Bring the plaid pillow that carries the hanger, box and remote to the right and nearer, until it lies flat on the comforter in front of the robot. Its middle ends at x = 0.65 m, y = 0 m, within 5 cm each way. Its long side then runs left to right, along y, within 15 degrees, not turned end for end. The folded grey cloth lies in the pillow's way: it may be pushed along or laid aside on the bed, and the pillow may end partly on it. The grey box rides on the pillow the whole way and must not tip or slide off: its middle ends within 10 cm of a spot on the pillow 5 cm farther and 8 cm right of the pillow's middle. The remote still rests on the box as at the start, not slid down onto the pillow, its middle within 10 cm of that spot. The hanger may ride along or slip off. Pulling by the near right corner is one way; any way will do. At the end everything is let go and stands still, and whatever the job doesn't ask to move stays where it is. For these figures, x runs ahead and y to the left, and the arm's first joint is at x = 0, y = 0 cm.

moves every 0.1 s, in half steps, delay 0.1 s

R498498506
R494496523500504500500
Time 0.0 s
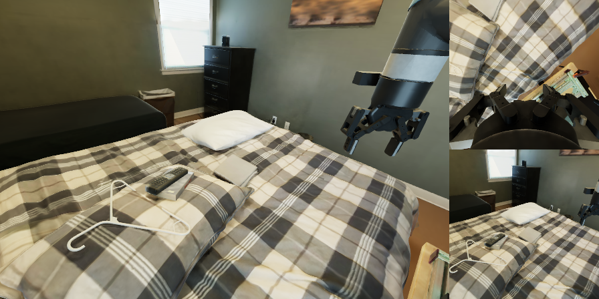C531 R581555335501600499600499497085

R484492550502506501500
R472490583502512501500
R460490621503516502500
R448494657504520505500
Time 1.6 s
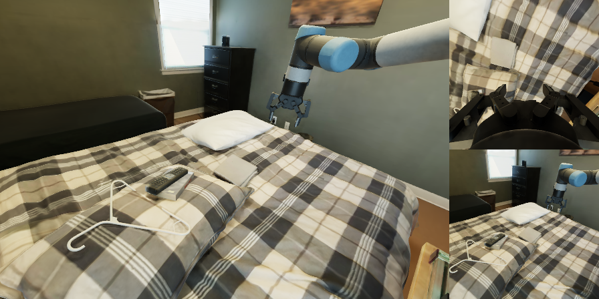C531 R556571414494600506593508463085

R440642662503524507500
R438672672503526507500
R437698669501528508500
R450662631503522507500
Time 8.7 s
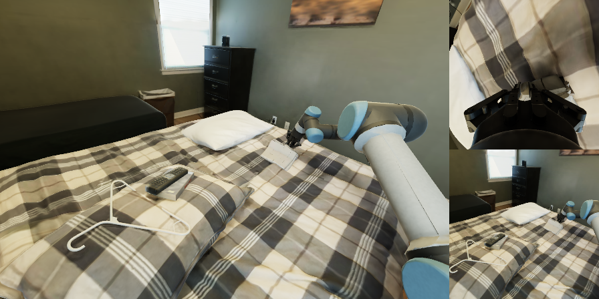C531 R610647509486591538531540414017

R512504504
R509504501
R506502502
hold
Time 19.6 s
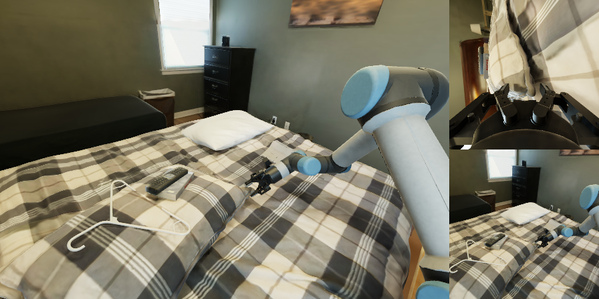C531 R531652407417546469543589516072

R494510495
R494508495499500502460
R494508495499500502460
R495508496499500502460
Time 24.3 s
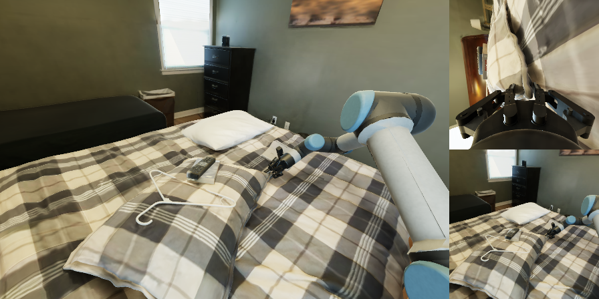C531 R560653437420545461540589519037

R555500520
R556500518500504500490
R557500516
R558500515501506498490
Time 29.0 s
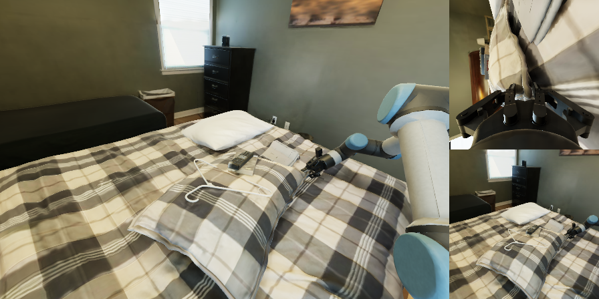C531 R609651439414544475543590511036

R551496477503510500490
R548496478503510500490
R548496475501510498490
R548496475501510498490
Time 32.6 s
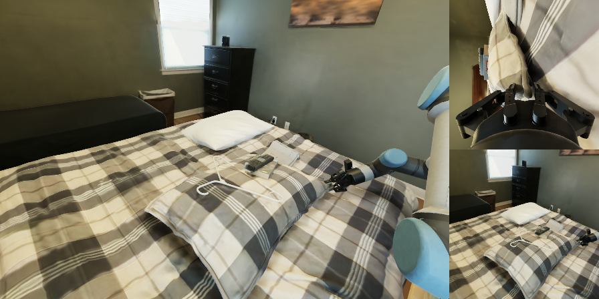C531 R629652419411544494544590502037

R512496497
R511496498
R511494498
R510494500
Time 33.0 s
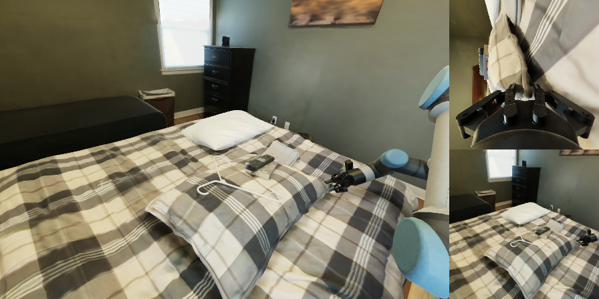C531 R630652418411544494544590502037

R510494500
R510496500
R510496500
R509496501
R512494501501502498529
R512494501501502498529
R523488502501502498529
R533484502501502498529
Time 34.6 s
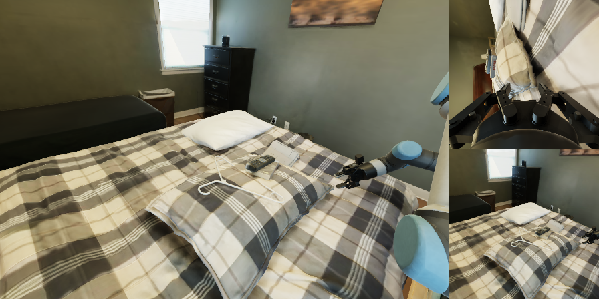C531 R640641419411545495545589502066

R530356499
R520398497
R512438497
R510468497
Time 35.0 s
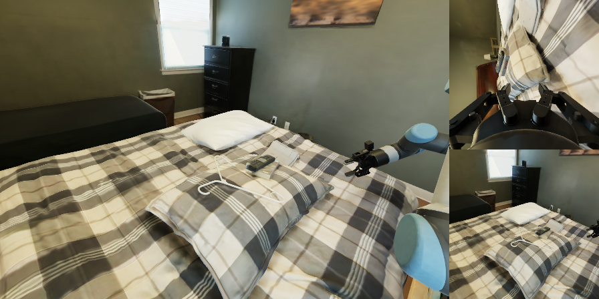C531 R644624419411545495545589502066

R507482497
R506490499
R504494498
R503496500
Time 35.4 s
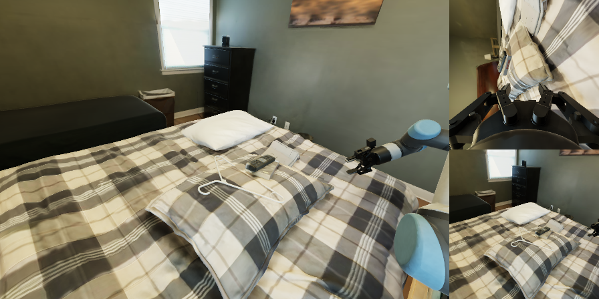C531 R645621419411545495545589502066

hold
hold
hold
hold
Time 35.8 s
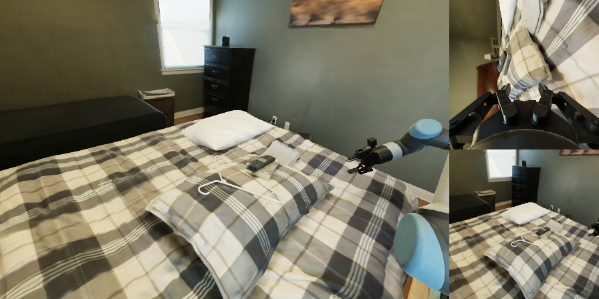C531 R645621419411545495545589502066

hold
hold
hold
hold
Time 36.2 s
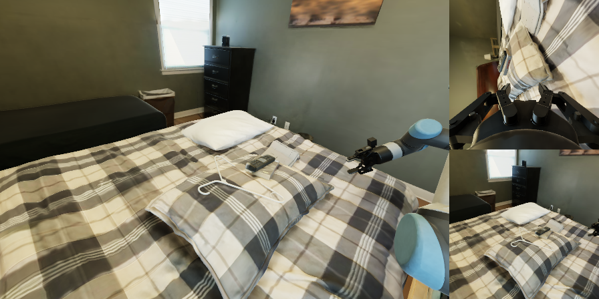C531 R645621419411545495545589502066

hold
hold
hold
hold
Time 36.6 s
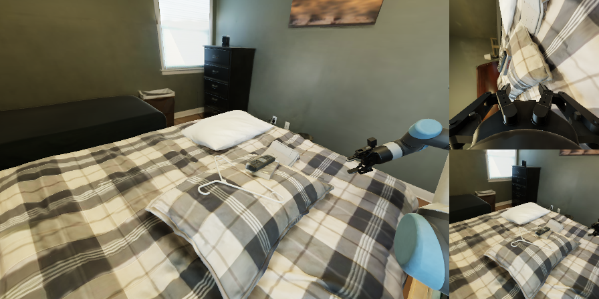C531 R645621419411545495545589502066

hold
hold
hold
hold
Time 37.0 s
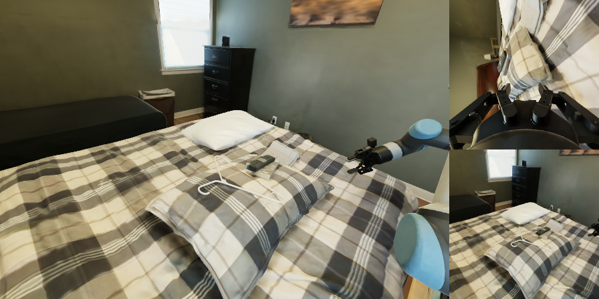C531 R645621419411545495545589502066

done
